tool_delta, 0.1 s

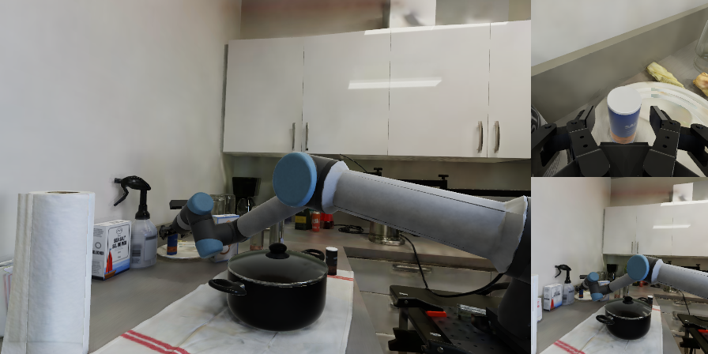R -346 239 998, -52 53 67, 79 0 61, 62. Camera 320, 0 0 100, 100 -4 0

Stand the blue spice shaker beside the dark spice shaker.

R498502512500500500499
